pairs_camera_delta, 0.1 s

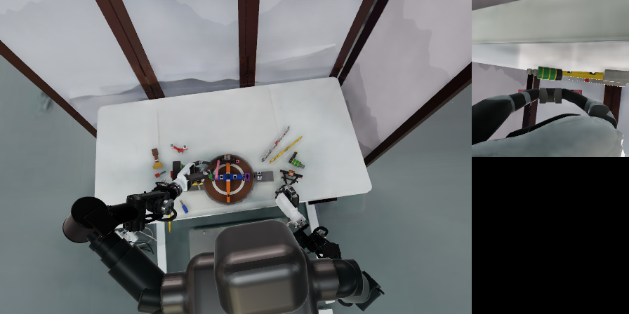R 219 128 1242, 33 -68 66, -95 -23 23, 22, tips -30 131 183, -35 170 191, -34 130 137, -57 133 135, -75 133 133. L -90 35 1081, 92 -38 6, -28 -56 78, 26, tips 47 129 182, 54 170 190, 48 129 136, 70 130 131, 89 132 128. Camera 1244, -2 -36 -93

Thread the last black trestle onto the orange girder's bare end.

R: position x=-2 y=-6 z=-13 rotation rx=+3.3 ry=+4.0 rz=-5.7 grip=-22 thumb thumb_x=+0 thumb_y=-1 thumb_z=+0 | L: position x=-3 y=+0 z=-1 rotation rx=+0.2 ry=-0.1 rz=-0.4 grip=+1 thumb thumb_x=+0 thumb_y=+1 thumb_z=+0 index index_x=+0 index_y=+0 index_z=+0 ring ring_x=+0 ring_y=+0 ring_z=+0
